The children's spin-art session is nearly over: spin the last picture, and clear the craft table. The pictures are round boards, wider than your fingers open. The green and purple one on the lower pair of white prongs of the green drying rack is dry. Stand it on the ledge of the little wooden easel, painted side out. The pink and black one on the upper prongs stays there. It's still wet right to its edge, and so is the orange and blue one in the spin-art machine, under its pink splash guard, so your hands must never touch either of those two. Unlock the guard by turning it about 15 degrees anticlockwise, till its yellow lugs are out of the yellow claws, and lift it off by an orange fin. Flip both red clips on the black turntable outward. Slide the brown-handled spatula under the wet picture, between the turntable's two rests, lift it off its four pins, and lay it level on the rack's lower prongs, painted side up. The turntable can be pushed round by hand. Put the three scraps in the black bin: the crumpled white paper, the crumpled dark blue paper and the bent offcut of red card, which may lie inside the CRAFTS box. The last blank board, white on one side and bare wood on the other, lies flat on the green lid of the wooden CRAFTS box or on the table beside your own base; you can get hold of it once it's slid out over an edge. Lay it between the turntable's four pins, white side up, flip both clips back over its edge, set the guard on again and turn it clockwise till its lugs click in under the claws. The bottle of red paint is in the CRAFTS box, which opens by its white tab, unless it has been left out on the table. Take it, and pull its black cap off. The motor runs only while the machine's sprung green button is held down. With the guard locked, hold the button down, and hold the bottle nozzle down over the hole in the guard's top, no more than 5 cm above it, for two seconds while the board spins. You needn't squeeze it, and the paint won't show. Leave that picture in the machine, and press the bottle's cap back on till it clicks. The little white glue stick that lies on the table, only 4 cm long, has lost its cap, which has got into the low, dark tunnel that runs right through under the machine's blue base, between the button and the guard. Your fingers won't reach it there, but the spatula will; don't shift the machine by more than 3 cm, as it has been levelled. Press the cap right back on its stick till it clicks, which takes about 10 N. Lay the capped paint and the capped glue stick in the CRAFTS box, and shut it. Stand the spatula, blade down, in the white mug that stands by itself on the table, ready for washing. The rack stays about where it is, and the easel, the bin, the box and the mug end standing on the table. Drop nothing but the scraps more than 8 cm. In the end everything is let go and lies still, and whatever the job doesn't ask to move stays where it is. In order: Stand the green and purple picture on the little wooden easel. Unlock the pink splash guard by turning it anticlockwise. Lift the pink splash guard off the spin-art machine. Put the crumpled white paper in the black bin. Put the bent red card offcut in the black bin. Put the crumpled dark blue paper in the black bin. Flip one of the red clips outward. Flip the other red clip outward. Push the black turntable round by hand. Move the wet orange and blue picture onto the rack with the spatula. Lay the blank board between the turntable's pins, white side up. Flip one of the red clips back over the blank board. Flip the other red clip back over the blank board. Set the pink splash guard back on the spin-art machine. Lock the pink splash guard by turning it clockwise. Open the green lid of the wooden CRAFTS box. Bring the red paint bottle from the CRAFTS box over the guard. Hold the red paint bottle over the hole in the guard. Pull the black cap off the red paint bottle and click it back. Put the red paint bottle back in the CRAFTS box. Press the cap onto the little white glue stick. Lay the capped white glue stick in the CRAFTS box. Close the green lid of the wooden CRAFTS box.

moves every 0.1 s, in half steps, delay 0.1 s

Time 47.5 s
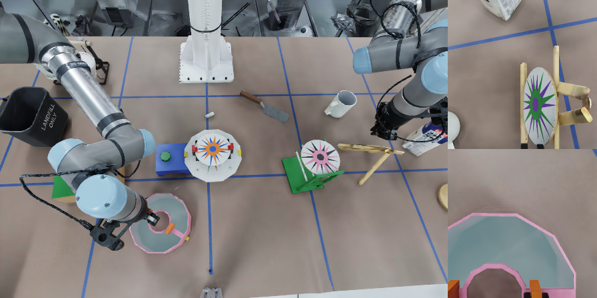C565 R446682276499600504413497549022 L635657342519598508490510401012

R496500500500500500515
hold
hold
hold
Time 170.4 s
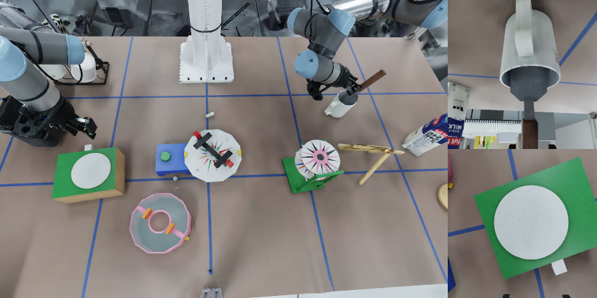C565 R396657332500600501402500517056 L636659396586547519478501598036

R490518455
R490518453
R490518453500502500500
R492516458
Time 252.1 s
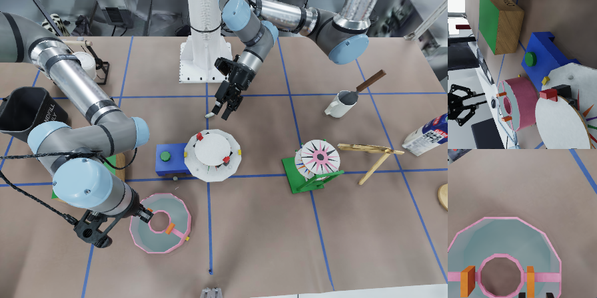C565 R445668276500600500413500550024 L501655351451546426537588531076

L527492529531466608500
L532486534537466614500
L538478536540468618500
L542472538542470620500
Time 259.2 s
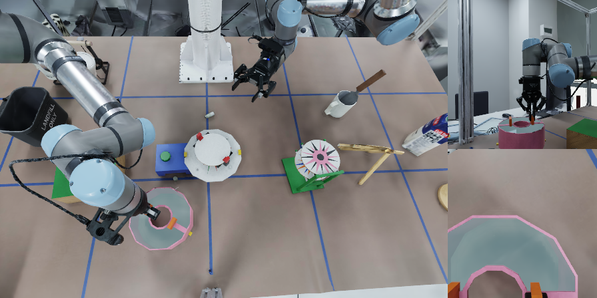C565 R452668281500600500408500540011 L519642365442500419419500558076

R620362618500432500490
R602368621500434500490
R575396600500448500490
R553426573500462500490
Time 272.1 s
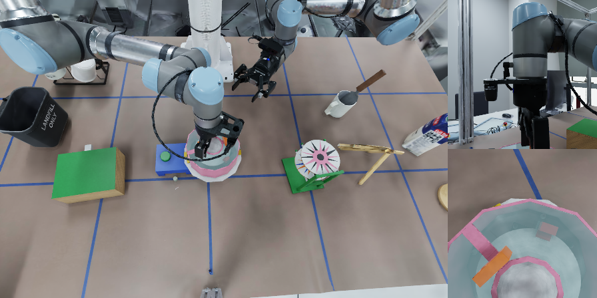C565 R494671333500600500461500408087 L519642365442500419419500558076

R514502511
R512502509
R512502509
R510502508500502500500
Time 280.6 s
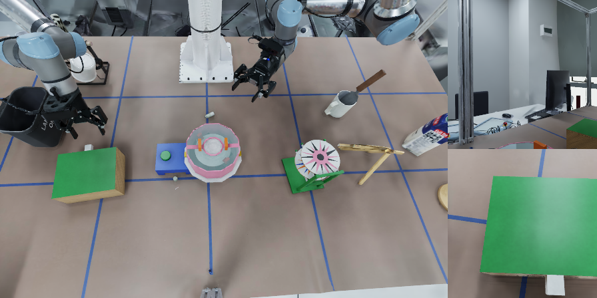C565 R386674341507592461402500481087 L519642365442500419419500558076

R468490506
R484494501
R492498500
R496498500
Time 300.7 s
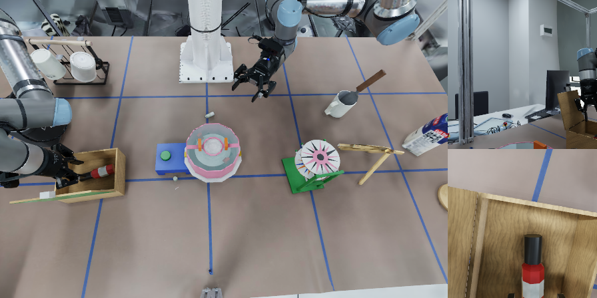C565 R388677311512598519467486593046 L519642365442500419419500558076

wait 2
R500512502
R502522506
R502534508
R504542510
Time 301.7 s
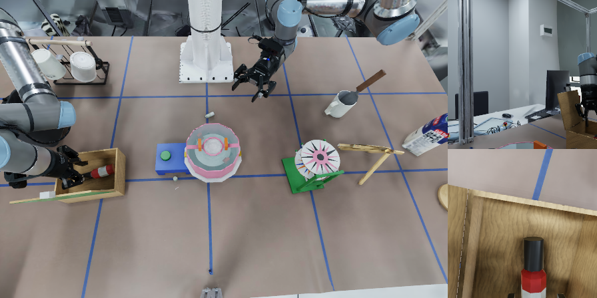C565 R388684312512598518468486594046 L519642365442500419419500558076

R504542508
R506544510
R506544510
R506546510
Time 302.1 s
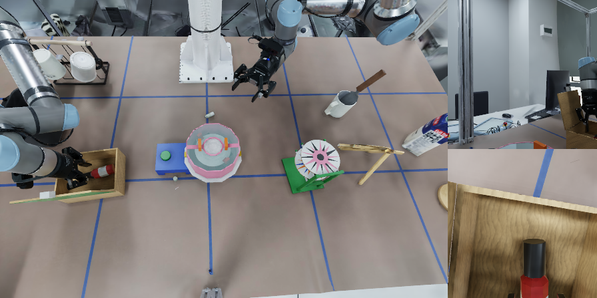C565 R389689313512598518468486594046 L519642365442500419419500558076

R506546510
R506540508
R506540508
R506542508
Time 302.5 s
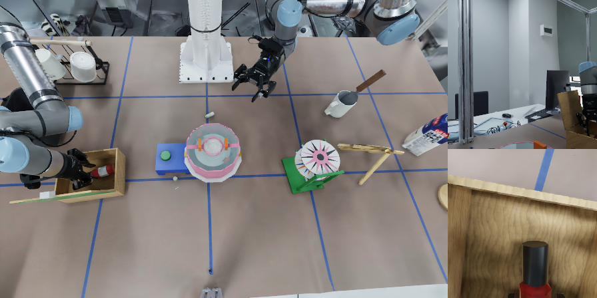C565 R389694314512598518468486594046 L519642365442500419419500558076

R506536506
R504526504
R504516502
R504508500500500500460
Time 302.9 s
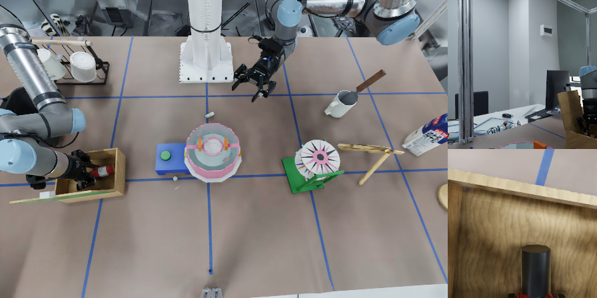C565 R389699315512598519468486594046 L519642365442500419419500558076

R504504500500500500460
R504500500500500500460
hold
R502498500500500500461
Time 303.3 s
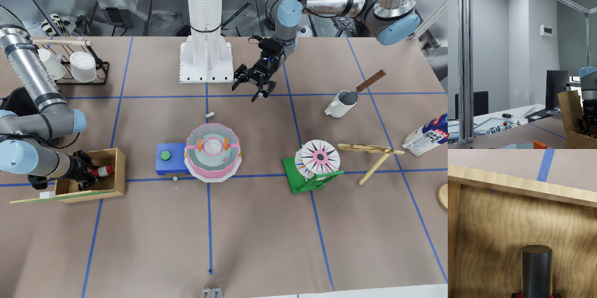C565 R390700315512598519468486594036 L519642365442500419419500558076

R500498500500500500464
R500498500500500500464
R500498500500500500464
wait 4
R498488500
R498476500
R498464500
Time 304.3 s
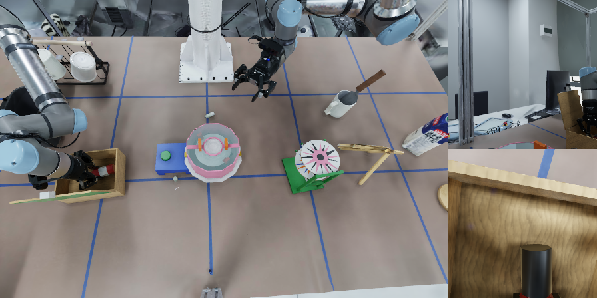C565 R390699315512598519468486594036 L519642365442500419419500558076

R498458500
R498454500
R498454500
R498452500
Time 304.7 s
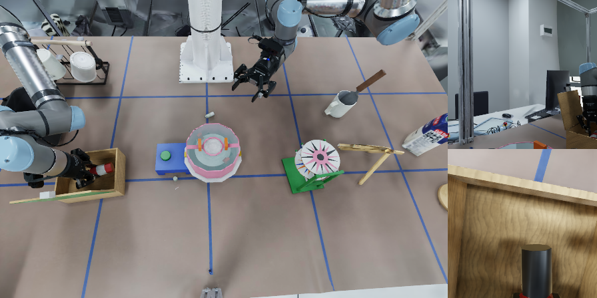C565 R390694315512598519468486594036 L519642365442500419419500558076

R498454500
R498452500
R498452500
R498452500
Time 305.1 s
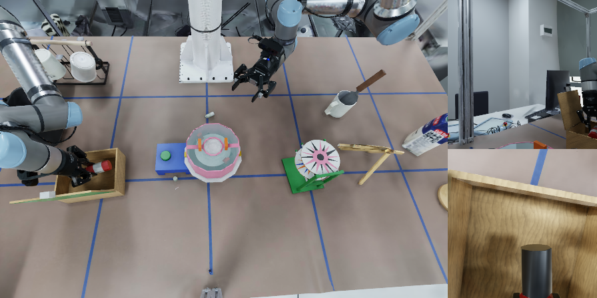C565 R390688315512598519468486594036 L519642365442500419419500558076

R498452500
R496464500
R496476500
R496486500
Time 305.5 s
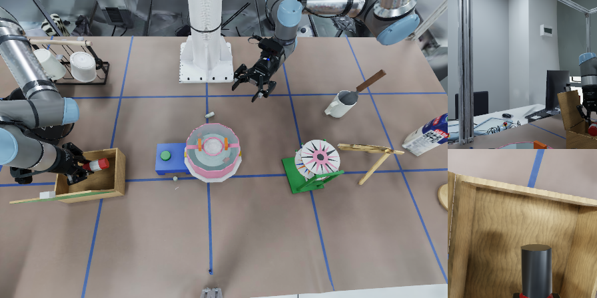C565 R390683315512598519468486594036 L519642365442500419419500558076

R498494500
hold
hold
hold
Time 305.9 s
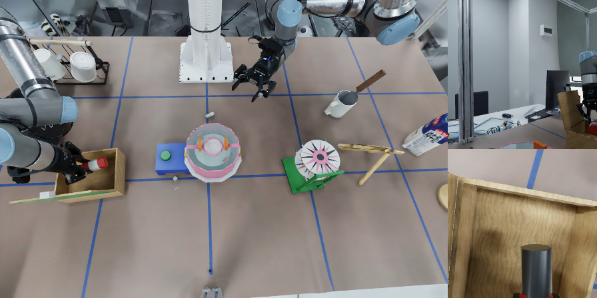C565 R390682315512598519468486594036 L519642365442500419419500558076

hold
R506498500496492498490
R528490497486474491490
R560476495473444481490
R596460495455416472490
R628440500442390465490
R650422507432378463490
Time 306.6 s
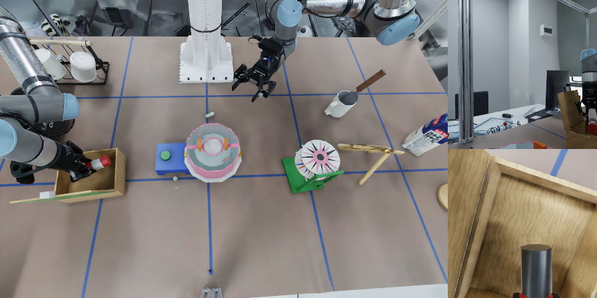C565 R396679314515598512450498586036 L519642365442500419419500558076

R656410514428376462490
R645408521430388467490
R617422520443414473490
R579446518461442482490
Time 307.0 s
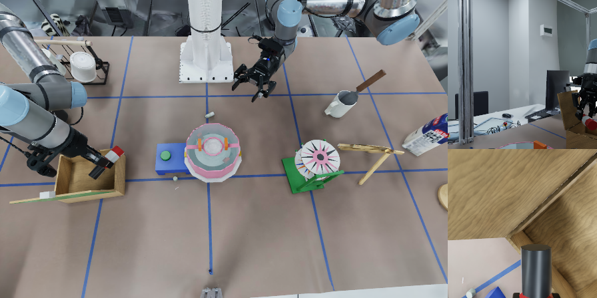C565 R415668315531595493415531543036 L519642365442500419419500558076

R549468512476466491490
R526484507488482495490
R514492505494492498490
R508496502
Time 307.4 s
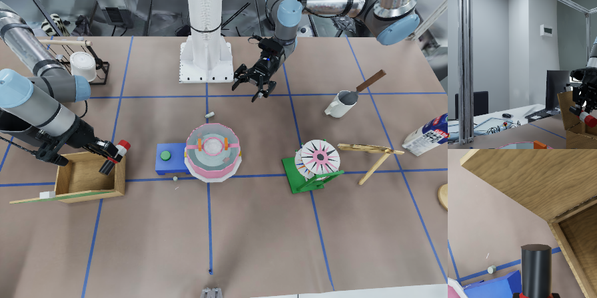C565 R420664317536593488412538528036 L519642365442500419419500558076

R506500502
R504500502
hold
hold
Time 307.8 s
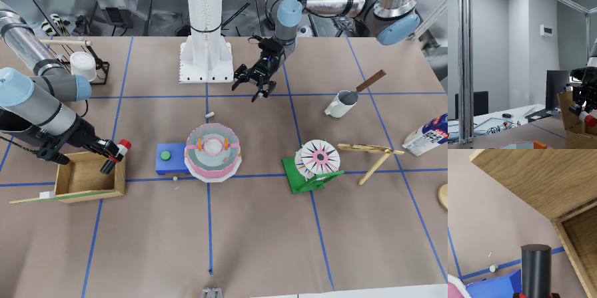C565 R421664317536592488412538527036 L519642365442500419419500558076

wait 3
R506500496496496500490
R528502491486484497490
R563500485472466495490
R607498479454448492490
R653490477435430487490
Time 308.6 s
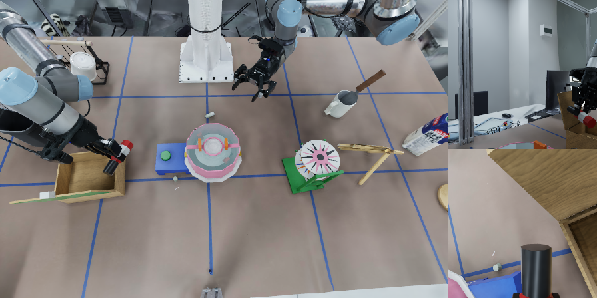C565 R425664316539591485410541517036 L519642365442500419419500558076

R693478483417416482490
R729460493403408477490
R750440508391404473490
R698446512413428478490
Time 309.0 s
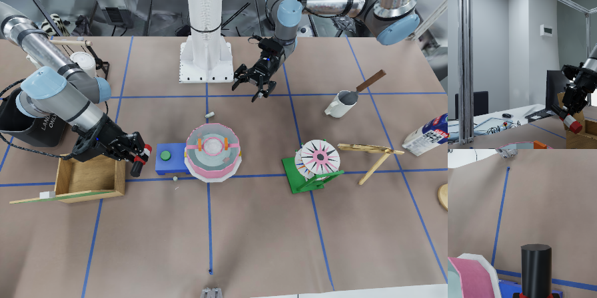C565 R445662314551582473414546476036 L519642365442500419419500558076

R701430528407432473490
R698414544405438469490
R703396560398442465490
R697382574396448461490
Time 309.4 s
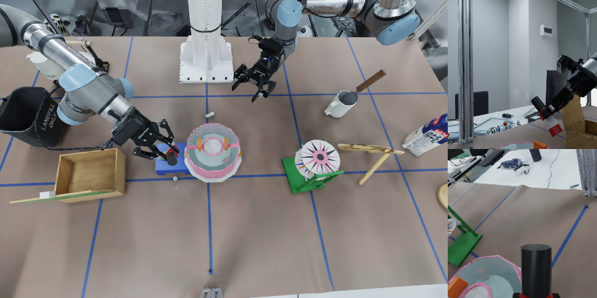C565 R471654317569562463433536435036 L519642365442500419419500558076

R674376581400458459490
R642384581412468460490
R609400571428478464490
R573424554447488473490
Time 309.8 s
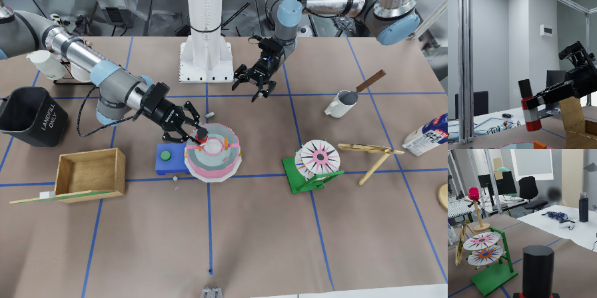C565 R494638327586529458454511412036 L519642365442500419419500558076

R544450536467494482490
R525470521481498489490
R514486511490498496490
R508494504
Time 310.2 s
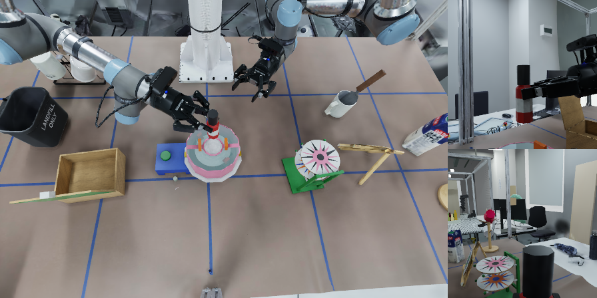C565 R499633331589517458457502410036 L519642365442500419419500558076

R504498500
hold
hold
hold
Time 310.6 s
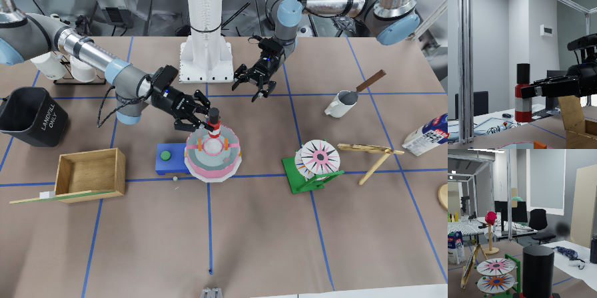C565 R500632331589516458457501410036 L519642365442500419419500558076

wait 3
L494498490500500500482
L487498479500500500482
L481498469500500500482
L478498463
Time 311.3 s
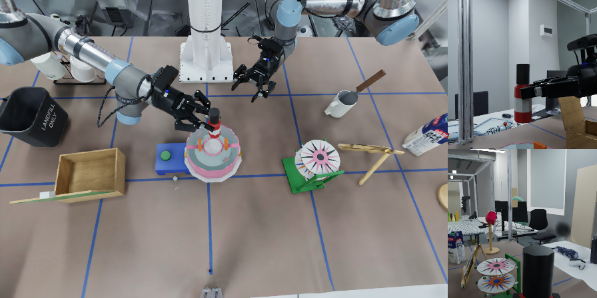C565 R500632331589516458457501410036 L519642364442500419419500558071

L476498459500500498491
L474498457
L474500457
L478500463
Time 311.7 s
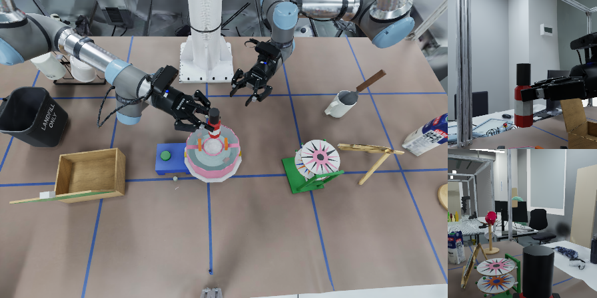C565 R500632331589516458457501410036 L515642359442501419419500558058

L478500463
L478498463
L476498461
L476498459500500498500
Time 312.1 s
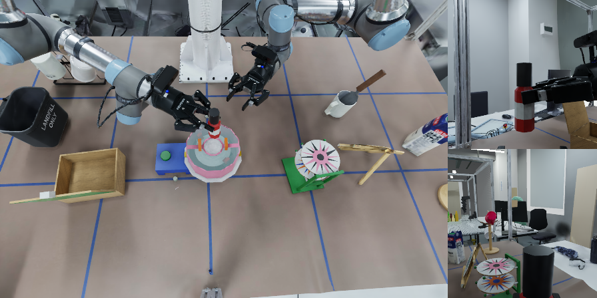C565 R500632331589516458457501410036 L513642355442501419419500558058

L474498457
L474498457
L474498457
L478500463502500498500
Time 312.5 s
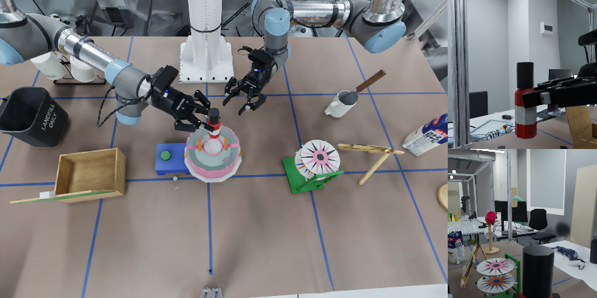C565 R500632331589516458457501410036 L510641350442501419419501558058

L478500463
L478500463
L476498461
L476498459
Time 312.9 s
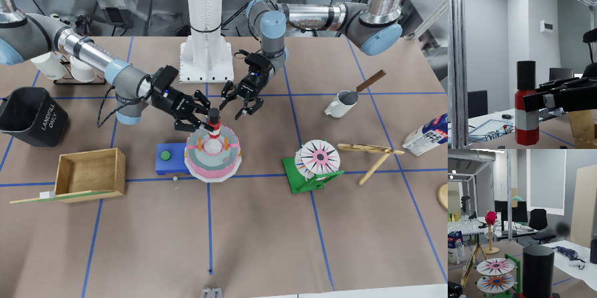C565 R500632331589516458457501410036 L507641346442502419419501558058

L476498459
L478498463
L480500467
L479500469
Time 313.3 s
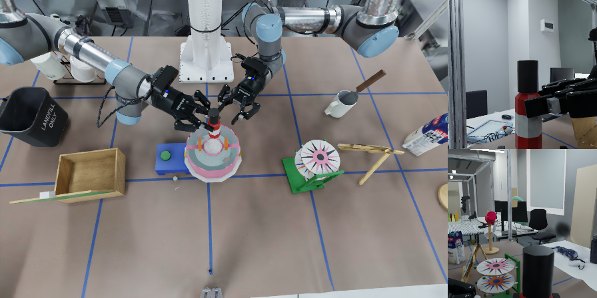C565 R500632331589516458457501410036 L504641341442502419419501558058

L481500471
L483500473
L483500475
L485500477
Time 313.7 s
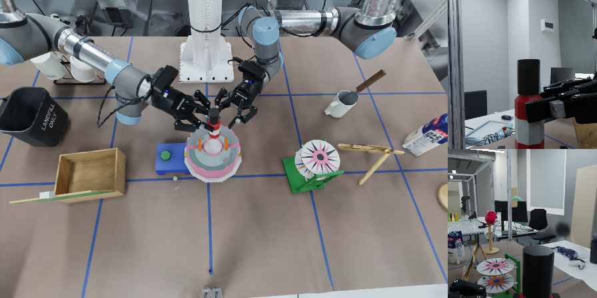C565 R500632331589516458457501410036 L502641338442502419419501558058

L485500479
L487500481
L489500483
L491500484
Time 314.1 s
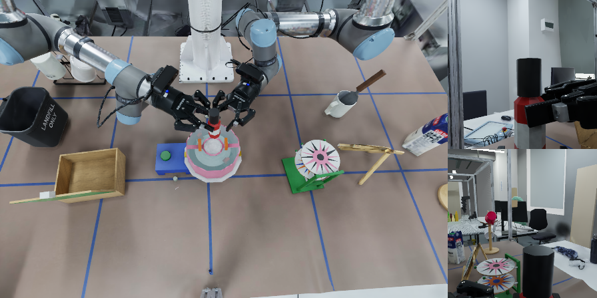C565 R500632331589516458457501410036 L500641335442502419419501558058

L493500486
L493500488
L493500488
L492500490
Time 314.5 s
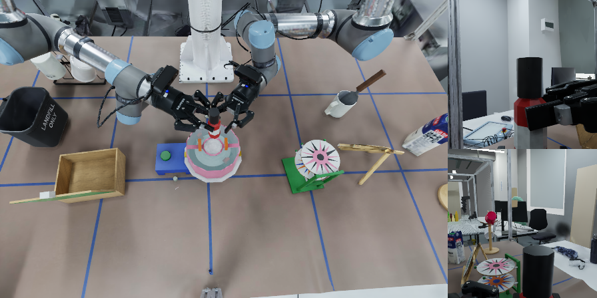C565 R500632331589516458457501410036 L499641334442502419419501558058

L494500490
L494500490
L494500492
L494500492
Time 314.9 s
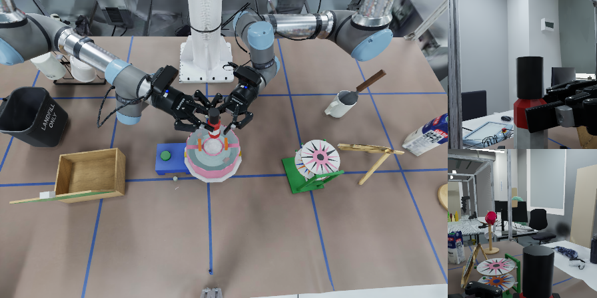C565 R500632331589516458457501410036 L499641333442502419419501558058

L494500492
L494500492
L494500492
L494500492
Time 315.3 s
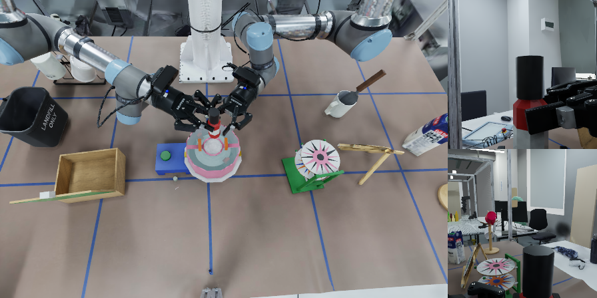C565 R500632331589516458457501410036 L498642332442502419419501558058

L496500492
L496500492
L496500492
L496498494
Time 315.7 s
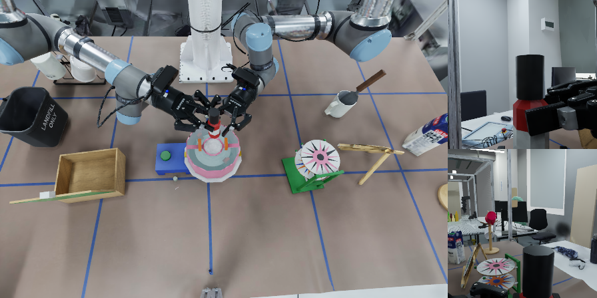C565 R500632331589516458457501410036 L497642331442502419419501558058

L498498494
L498498496500500498460
L498500498500500498460
L500500498500498498460
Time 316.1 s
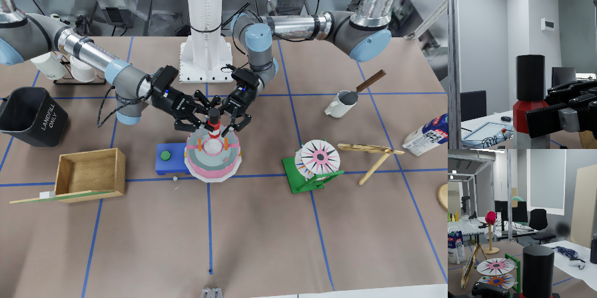C565 R500632331589516458457501410036 L497642331442503419419501558058

hold
L500500498500500500460
L500500500500500500463
L500500500500500500463
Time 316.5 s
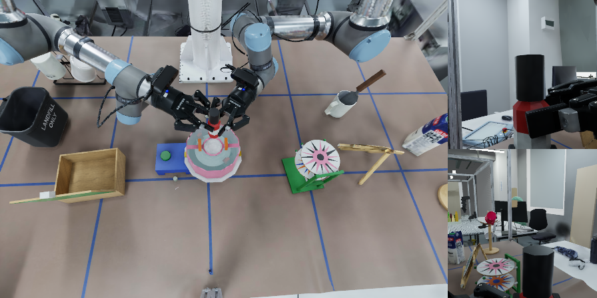C565 R500632331589516458457501410036 L497642330442503419419502558037

L500500500500500500463
hold
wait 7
R500500502500500500514
R500500502500500500514
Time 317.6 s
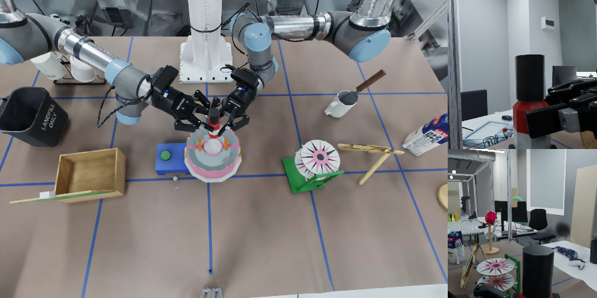C565 R500632331589516458457501410036 L497642330442503419419502558037

R500500502500500500514
R500500502500500500514
R500500502500500500514
hold
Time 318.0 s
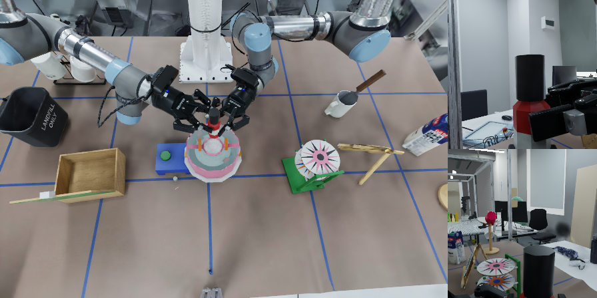C565 R500632331589516458457501410050 L497642330442503419419502558037

hold
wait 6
R500488498506500510500
R500478498513500523500
R500476498513500523500
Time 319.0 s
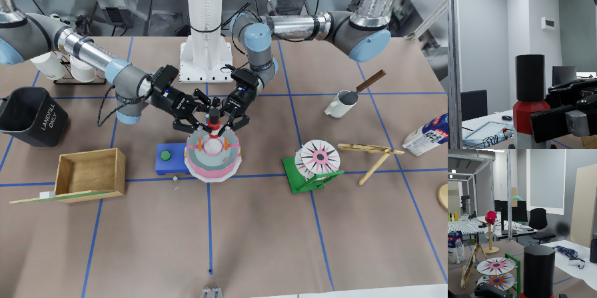C565 R500632331589517458457501410050 L497642330442503419419502558037

R498468498517500529500
R498464498518500533500
R498470500515500529500
R496466500516500533500
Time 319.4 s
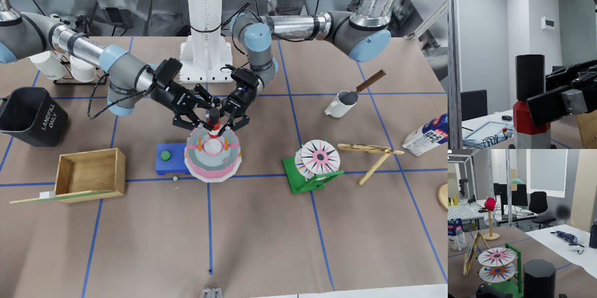C565 R500628331586532460457502410050 L497642330442503419419502558037

R496464500518498535500
R496470498515498529500
R498474500511498521500
R498484500507500512500
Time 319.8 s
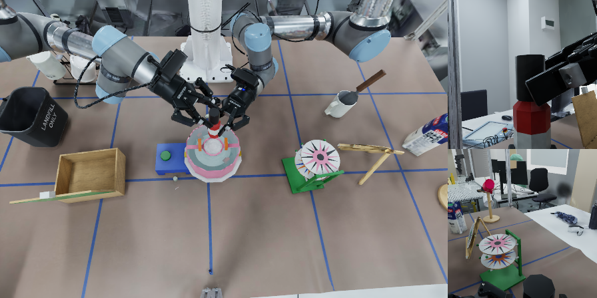C565 R500625331581546463457502410050 L497642330442503419419502558037

R500490500504500506460
R500492500502500502460
R500494498500500502460
R500496498
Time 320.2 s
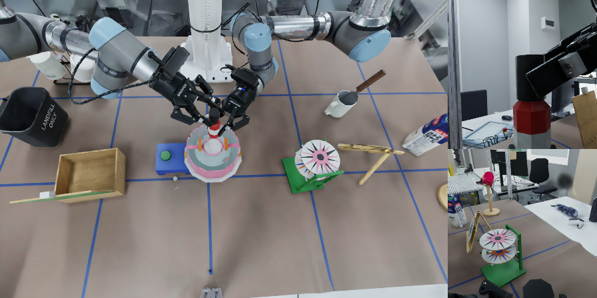C565 R500624331580548464457503410046 L497642330442503419419502558037

R500496498500500500460
R502498500500500500472
R502500500500500500472
R500500500500500500472
